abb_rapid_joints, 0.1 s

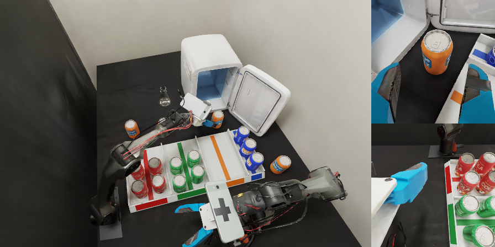R joints 86 45 -56 -3 48 140, -73 -14 267, -14 81 -57, 98 19 2, 88. L joints 29 124 -108 -3 29 139, 467 -160 136, 53 -55 -64, -71 -70 0, 74. Camera -131 -11 971, 56 -2 -83, -1 -100 2
T_ROB_R: MoveAbsJ [86.0,45.4,-55.8,-2.7,47.8,139.7], vmax, fine, tool0;
T_ROB_R: g_MoveTo 88.1;
T_ROB_L: MoveAbsJ [28.5,124.0,-107.9,-2.9,29.0,139.3], vmax, fine, tool0;
T_ROB_L: g_MoveTo 74.1;

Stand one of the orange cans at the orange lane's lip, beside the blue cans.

T_ROB_R: g_MoveTo 88.7;
T_ROB_L: MoveAbsJ [27.7,125.7,-110.5,-2.9,25.9,139.7], vmax, fine, tool0;
T_ROB_L: g_MoveTo 74.3;
